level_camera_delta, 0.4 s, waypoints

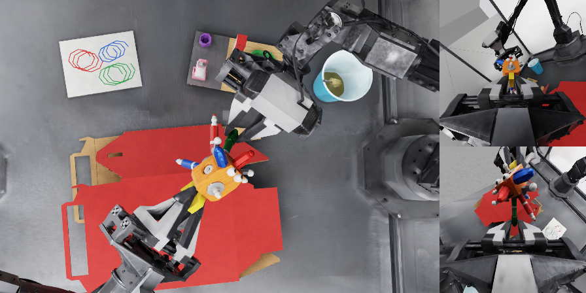R 65 620 55, -47 66 -58, -83 -11 54, 13. L 6 572 -37, 65 -1 76, 58 66 -48, 12. Camera 867, 7 100 6, 100 -7 0

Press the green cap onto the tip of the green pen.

R502503502499500499515 L500501501500500500488
